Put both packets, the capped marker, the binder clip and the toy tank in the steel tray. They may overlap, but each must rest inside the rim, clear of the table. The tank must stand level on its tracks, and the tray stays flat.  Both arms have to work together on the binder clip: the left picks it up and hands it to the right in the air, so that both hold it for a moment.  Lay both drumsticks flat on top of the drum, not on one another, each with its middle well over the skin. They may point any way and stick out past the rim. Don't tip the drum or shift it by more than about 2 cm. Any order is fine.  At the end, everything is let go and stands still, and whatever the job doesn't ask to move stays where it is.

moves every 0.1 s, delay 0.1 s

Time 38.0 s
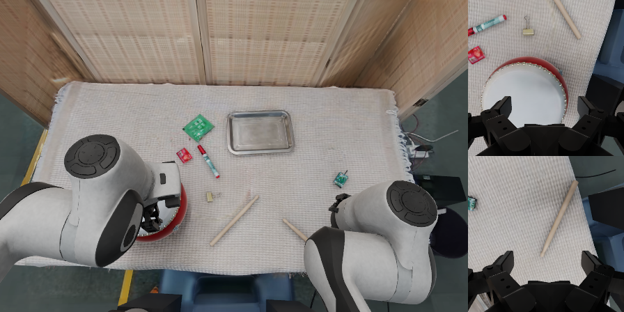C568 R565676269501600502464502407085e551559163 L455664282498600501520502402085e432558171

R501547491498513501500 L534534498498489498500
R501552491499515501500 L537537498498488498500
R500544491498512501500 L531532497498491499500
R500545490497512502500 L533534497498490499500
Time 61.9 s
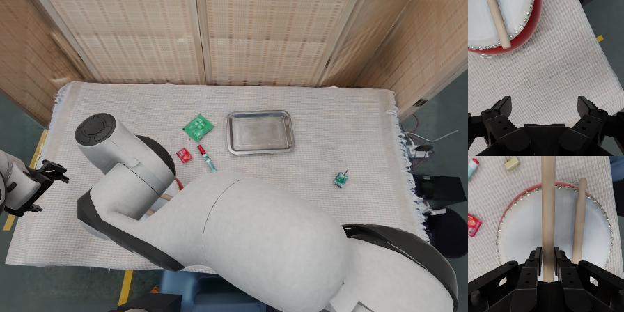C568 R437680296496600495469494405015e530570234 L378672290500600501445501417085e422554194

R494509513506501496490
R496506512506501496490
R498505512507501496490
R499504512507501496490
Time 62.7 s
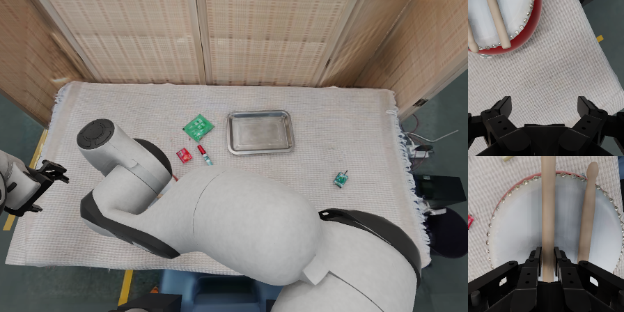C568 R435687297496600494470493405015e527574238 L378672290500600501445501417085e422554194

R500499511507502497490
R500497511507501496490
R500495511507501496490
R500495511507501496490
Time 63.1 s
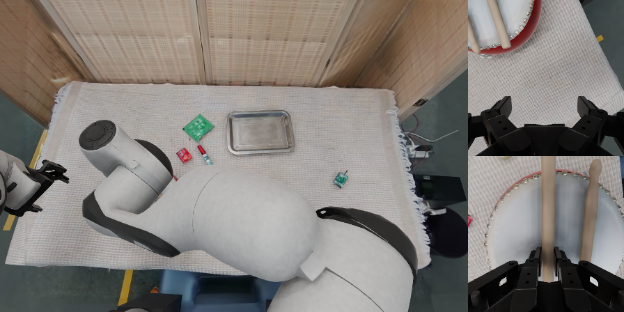C568 R435688297496600494470493405015e527575239 L378672290500600501445501417085e422554194

R501496511507502496490
R501496511507502496490
R502496511507502496490
R501496511507501496490
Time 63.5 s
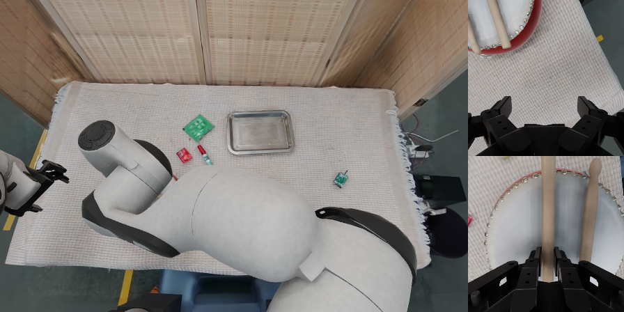C568 R435688297496600495469494405015e527575239 L378672290500600501445500417085e422554194

R501496511507501496490
R501496511507501497490
R501495511507501497490
R501495511507502497490
R501496513507501497490
R501497515507501497490
R501497516507501497490
R501497516507501497490
R501497515507501497490
R501498514507501496490
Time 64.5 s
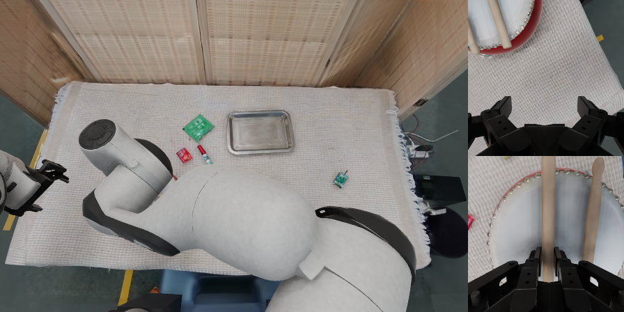C568 R435688298496600495469494405015e526575239 L378672290500600501445501417085e422554194

R501498513506501496490
R500498512506501496490
R500498512506501496516
R501498512506501496516
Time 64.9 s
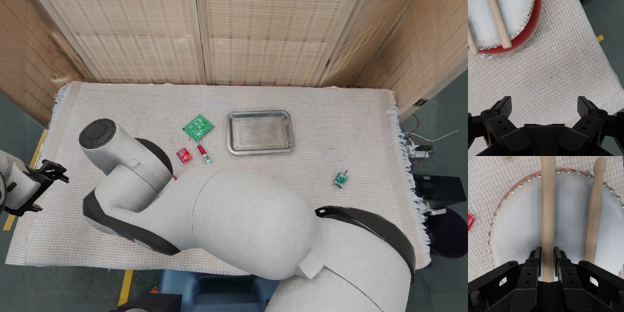C568 R435688298496600495469494405015e526575239 L378672290500600501445501417085e422554194

R501498512506501496516
R501498512506501496507
R502497511506501496500
R502497511507501496500
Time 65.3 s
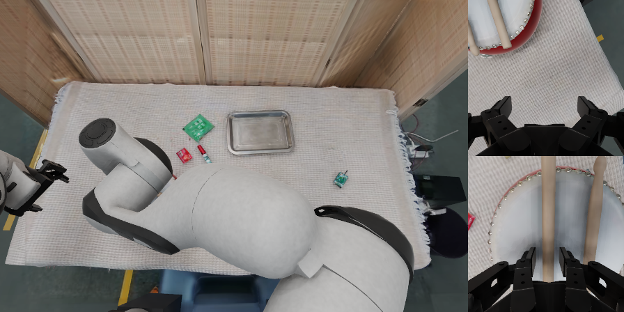C568 R435688298496600495469494405031e526575239 L378672290500600501445501417085e422554194

R502497511506501496500
R502497511506501496500
R502497511506501496500
R502497511506501496500
R502497511506501496500
R501497509506501497500
R500498505504500498500
R501493502
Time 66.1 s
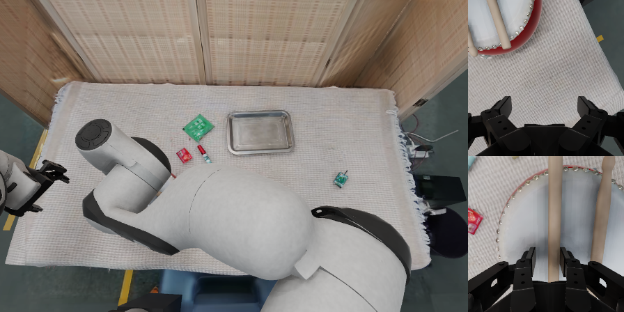C568 R435687301498600499468499405031e525575239 L378672290500600501445501417085e422554194

R502487502
R511477509501503499500
R519467514501506499500
R530472521501510499513
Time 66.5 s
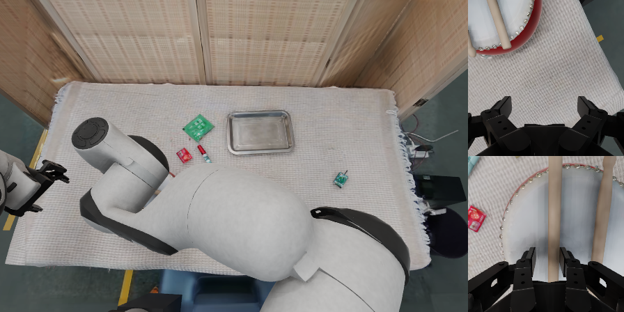C568 R435685303499600501467500406031e526575239 L378672290500600501445501417085e422554194

R539480525500512499513
R543491526499514500511
R533496515498511501500
R532502513497511501508
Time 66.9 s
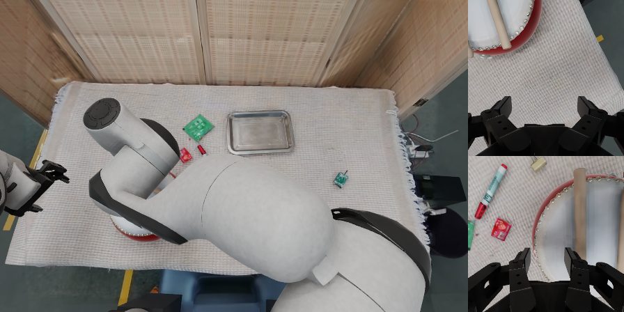C568 R445681314501600503457503410044e528574239 L378672290500600501445501417085e422554193

R531504513497512502508
R534507516498514502507
R528506510498511502500
R528510512498511503509
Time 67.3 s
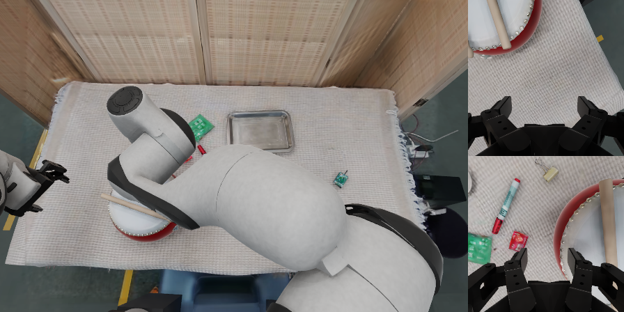C568 R455683321502600503447504415052e531574240 L378672290500600501445501417085e422554193

R528513514498512503509
R531516518498514504508
R524513513498511504500
R523517513498512504508
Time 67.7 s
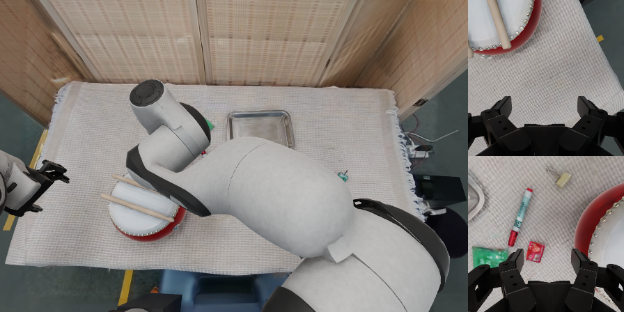C568 R464687327503600502438504421061e532575243 L378672290500600501445501417085e422554193

R522520513498513504508
R524524516499514504507
R517519512499511504500
R516524511499511504507
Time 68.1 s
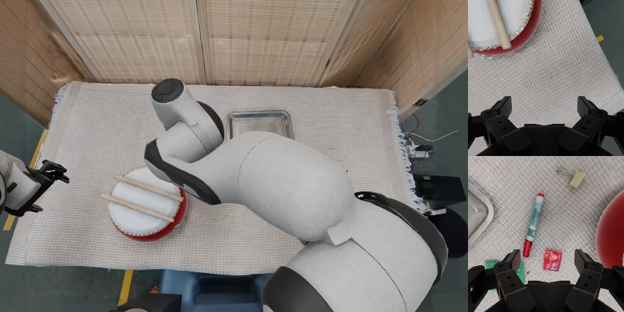C568 R471694332503600502430504429069e533578246 L378672290500600501445501417085e422554193

R514528511499513504507
R513530511499513504506
R511535510499514504506
R508536509499513504506
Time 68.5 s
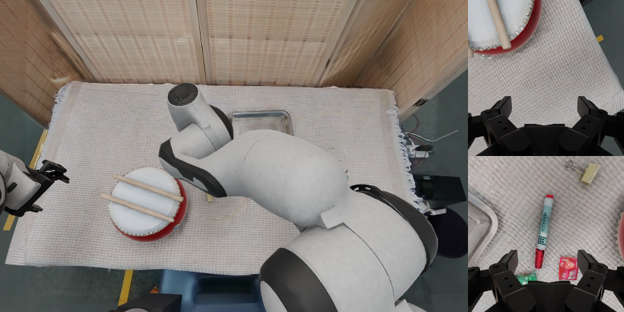C568 R476703335503600502423503437076e533582250 L378672290500600501445501417085e422554193

R504530507499511504506
R501525506500509503500
R499520505500508503500
R497515504500507503500
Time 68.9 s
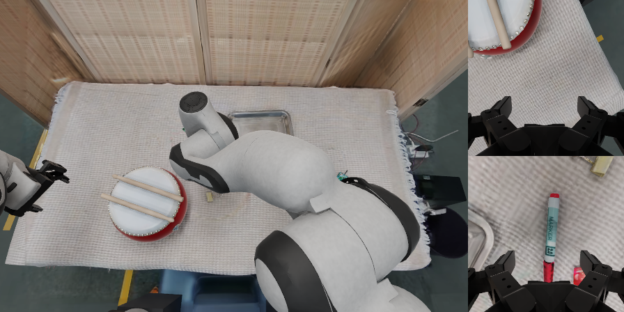C568 R479713337502600501417502444082e533587254 L378672290500600501445501417085e422554193

R497511503500506503500
R497508503500505503500
R497507503500504502500
R497506503500503502500
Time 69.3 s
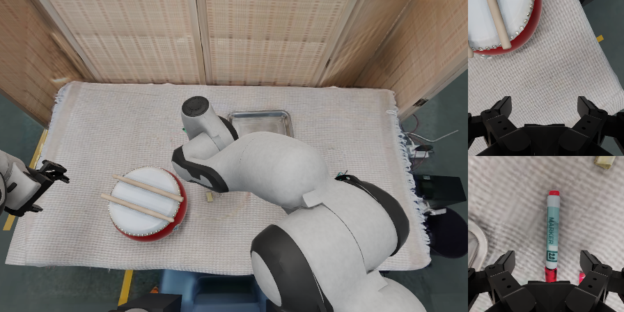C568 R479718337502600500415502447082e532589255 L378672290500600501445501417085e422554193

R497506503501502503500
R496504502501502503500
R497504502501502503500
R498504502500502502500
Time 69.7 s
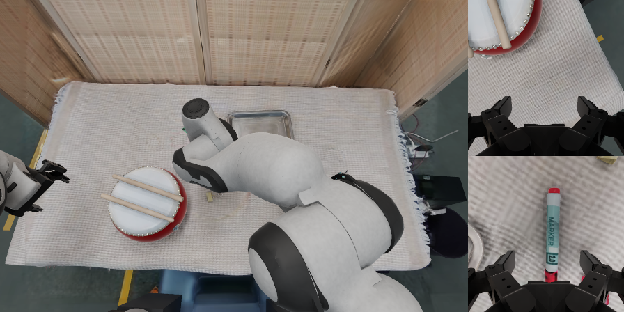C568 R478720337502600501415502447082e531591256 L378672290500600501445501417085e422554193

R498502502500502502500
R498500502500502502500
R498498502501502502500
R498497502501502502500
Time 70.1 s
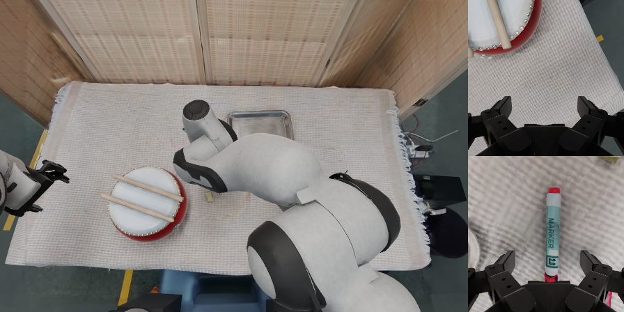C568 R478722337502600500415502447082e531591256 L378672290500600501445501417085e422554193

R498496502501502502500
R498496502500502502500
R498496502500502502500
R499496502500502502500
R499497501500502502500
R499497501500502502500
R499497501500502502500
R499497501500502502500
R499497501500502502500
R498497499500502502500
R498497497
R498497495
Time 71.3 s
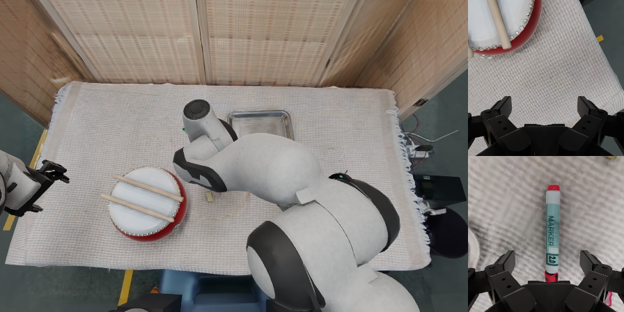C568 R478721338501600501415501448082e531592256 L378672290500600501445501417085e422554193

R499498493
R499498493500501501460
R500498493500501501460
R501498493500500501460
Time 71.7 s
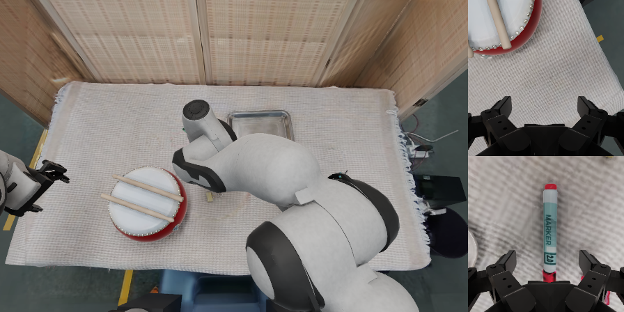C568 R477721338501600501414501448063e531592256 L378672290500600501445501417085e422554193

R502498493500500501460
R502498493500500501460
R503498493500500500463
R504499493500500500478
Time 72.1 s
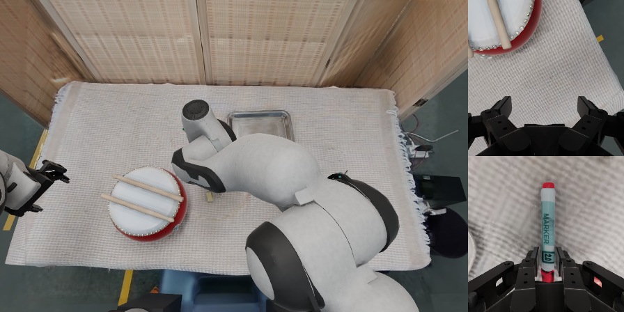C568 R476721337500600501414501448016e531591256 L378672290500600501445501417085e422554193

R506499494500500500484
R505499494500500500484
R505499494500500500484
R505499494
R505499494
R506499494
R505499494
R505499494
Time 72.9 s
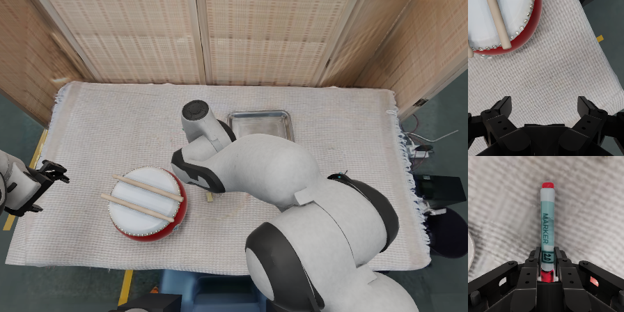C568 R476721337500600501414501448016e530591256 L378672290500600501445501417085e422554193

R505499494
R505499494 L503501505500500500491
R505499494 L506503509500501500491
R504499494 L513508521500502500491
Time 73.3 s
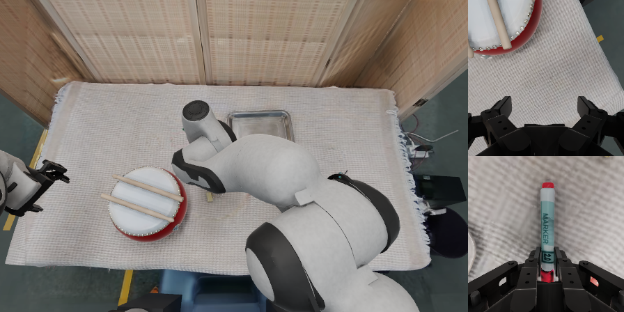C568 R477721337500600502414501448016e531591256 L379672290500600501445501417076e422554194

R503499495 L518513532500503500500
R501499496 L516514532
R500499498 L518519537499502499500
L518522542498502499500
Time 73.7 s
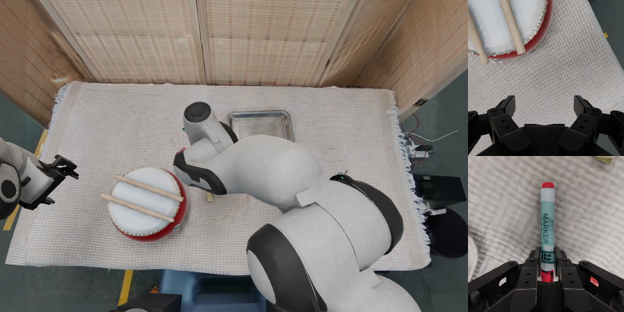C568 R478721336500600501414501449016e531590255 L386673296500600503442502419075e422554197

L519523547498503499500
L514521541498502500500
R499496500 L516522542498503500500
R499493500 L518523543498503500500
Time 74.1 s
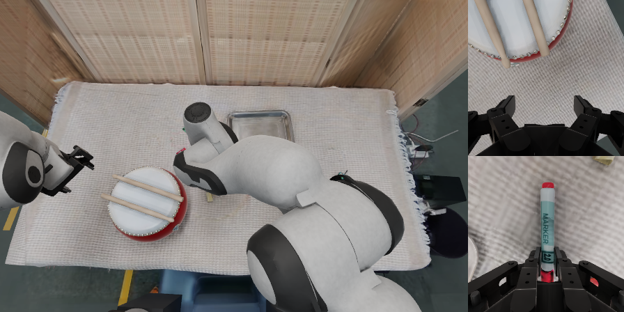C568 R478721336500600501414501449016e531590255 L392677305500600502439502421075e423554206

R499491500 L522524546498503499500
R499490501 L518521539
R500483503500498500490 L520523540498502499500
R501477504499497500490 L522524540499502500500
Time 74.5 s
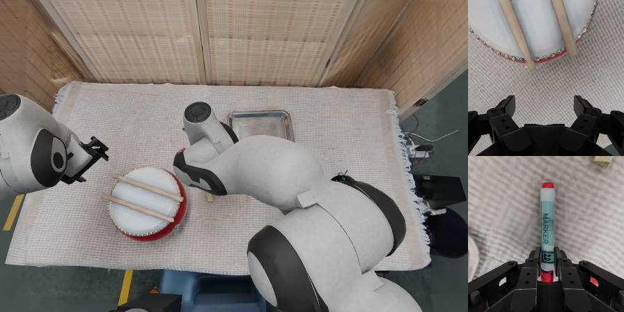C568 R478719336500600501414501449016e531589254 L399681314500600502436501423075e424556215

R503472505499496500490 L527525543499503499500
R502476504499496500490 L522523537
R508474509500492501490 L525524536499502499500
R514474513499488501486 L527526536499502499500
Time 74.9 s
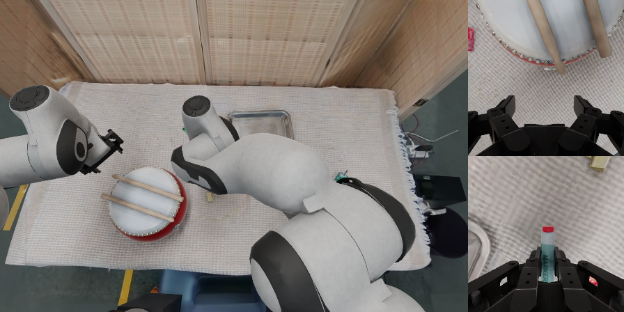C568 R479713337501600502416502446013e532586253 L407684321499600502433501425075e427558223

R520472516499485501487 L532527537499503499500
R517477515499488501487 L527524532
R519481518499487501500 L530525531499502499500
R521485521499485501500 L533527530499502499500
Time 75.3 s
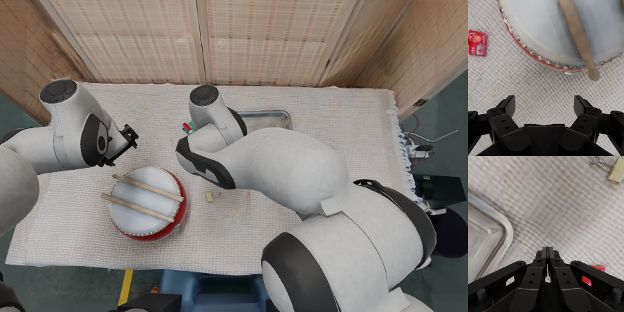C568 R486706341501600502423502436001e536583252 L416688328499600502431500428075e429560229

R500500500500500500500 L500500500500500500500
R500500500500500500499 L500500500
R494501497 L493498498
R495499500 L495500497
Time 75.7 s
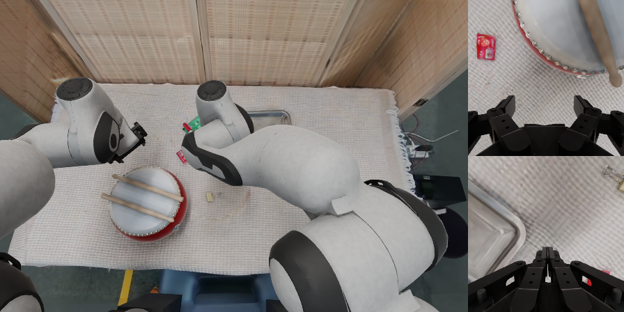C568 R488706340501600501426501433001e537582252 L419689330499600502430501428075e430561231

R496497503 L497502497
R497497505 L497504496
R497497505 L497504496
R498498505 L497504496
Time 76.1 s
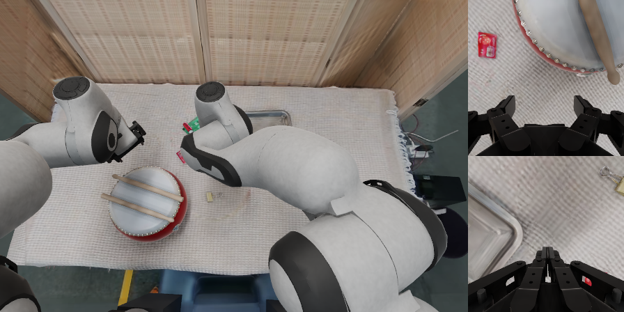C568 R488706340501600501426501433001e537582251 L419688330499600503430501428075e430560231

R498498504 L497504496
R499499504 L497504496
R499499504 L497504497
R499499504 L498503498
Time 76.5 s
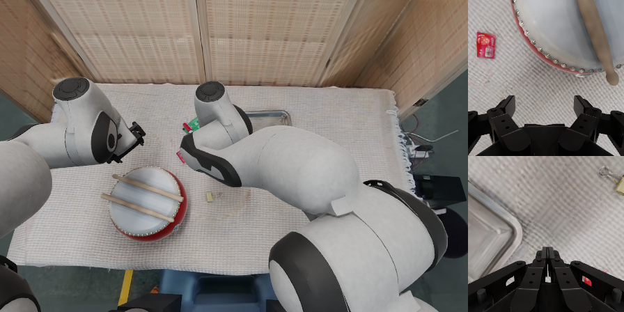C568 R488706340501600501426501433001e537582251 L418689329499600502431501428075e430560231

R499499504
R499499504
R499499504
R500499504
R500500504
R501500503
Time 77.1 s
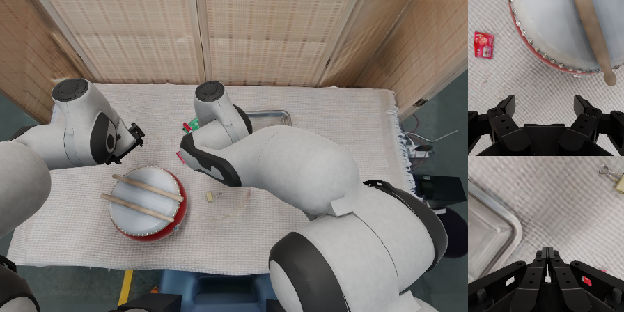C568 R487705341501600501426501433001e537582251 L418689329499600502431500428075e430560231

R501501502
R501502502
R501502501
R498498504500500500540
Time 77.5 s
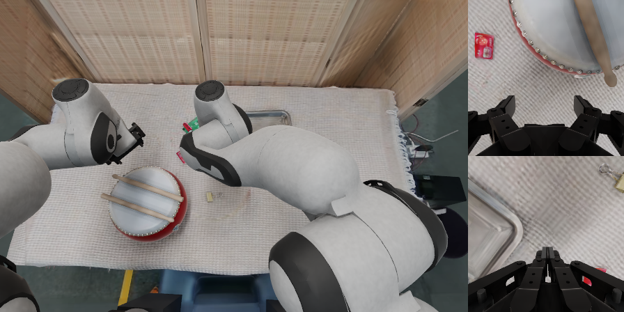C568 R487705341501600501426501433001e537582251 L418689329499600502431500428075e429560231

R495495506500500500540
R484497516500501500540
R474500523499502499540
R473505524498502499540
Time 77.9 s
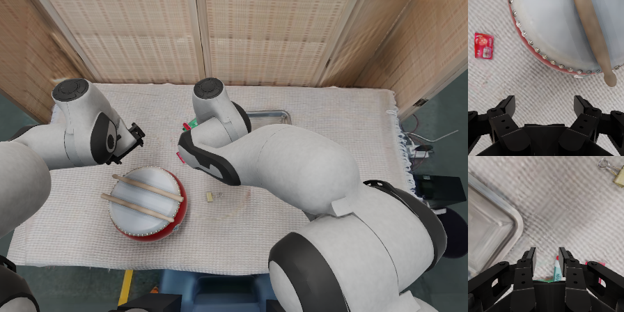C568 R484702344500600503425502434043e536584252 L418689329499600502431500428075e429560231

R467512528498502499540
R464517531498503499529
R461519534498503499516
R468517530498502498500
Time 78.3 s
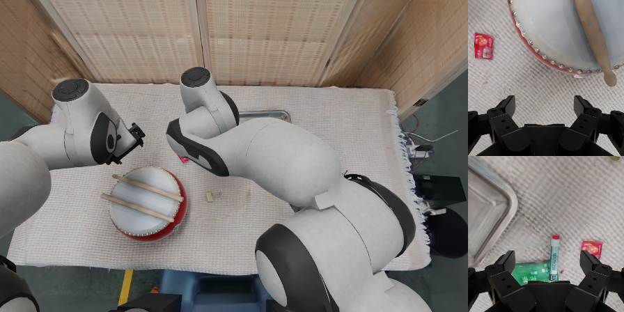C568 R475703350499600502423500436085e532591256 L418689329499600502431500428075e429560231

R470522530499502498500
R473526528499502498500
R475527526499502498500
R479525522
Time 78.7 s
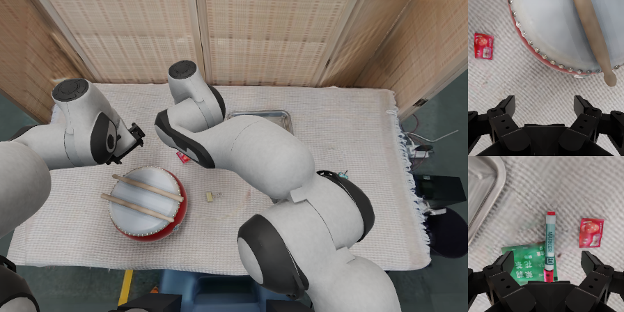C568 R467707357499600501422500437085e527602261 L418689329499600502431500428075e429560231

R484525517
R488523513500501498500
R492521509
R494519506
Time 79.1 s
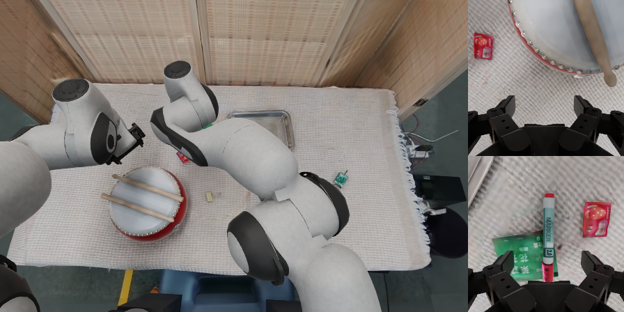C568 R464713361499600501421500438085e524612263 L418689329499600501431500428075e429560231

R495516505
R495514504499501498500
R496513503
R496514502
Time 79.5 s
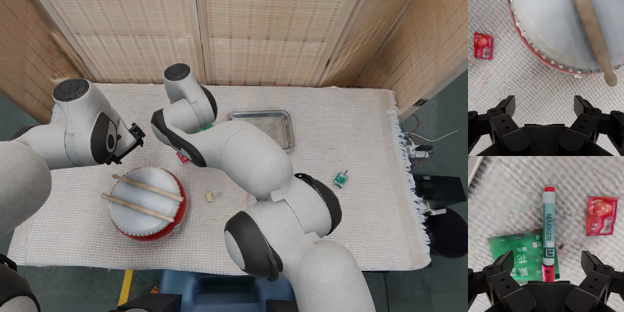C568 R463716362499600500421499439085e523616264 L418689329499600502431500428075e430561231

R497514502
R497512501
R497510501
R497507500
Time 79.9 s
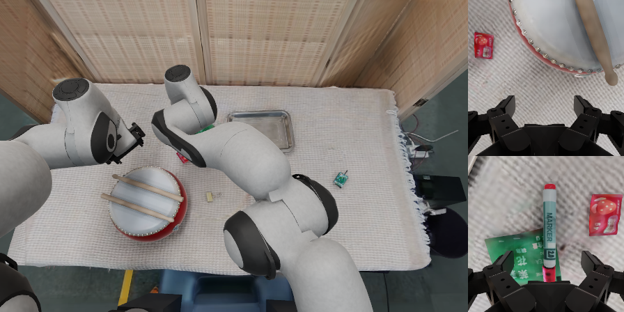C568 R463718363499600500420499439085e522618265 L418689329499600502431500428075e430561231

R497506500
R497505500
R497506500
R497506500
R497506499
R497506499
R498506499
R498506500
R498506500
R498506499
R498506498
R499507496
R500507495
R500507493
R500508493500499498460
R500510494500499498460
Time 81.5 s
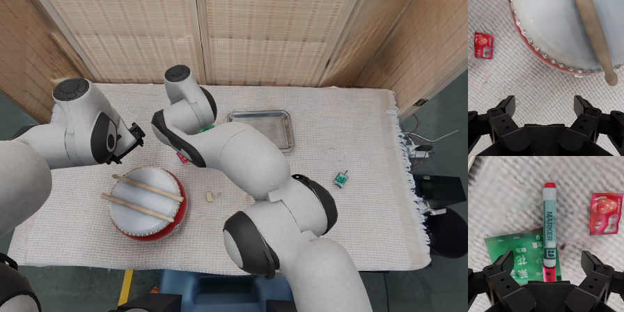C568 R463718363499600500420499439082e522618265 L418689329499600502431500428075e430561231

R500509494500499498460
R500508496500499498460
R500507496501499499460
R500507497501499499460
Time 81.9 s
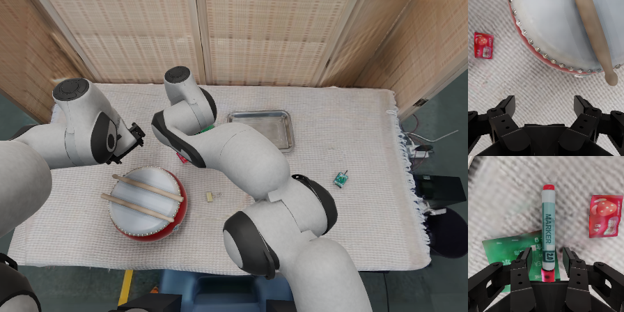C568 R463719362499600500421499439025e522618265 L418689329499600502431500428075e430561231

R500507496500499498475
R501507496500500498485
R501506496500500498485
R501506496500499498485
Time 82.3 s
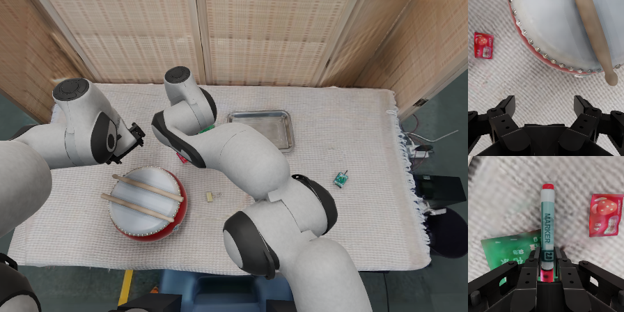C568 R463719362499600500420499439015e522617264 L418689329499600502431500428075e430561231

R501502496
R501497496
R504484496500497498490
R508470497500495498490
R520464499500489498490 L504500501500501500509
R532463499499484498490 L508501502500501500509
R541467499498482498490 L511502504500502500509
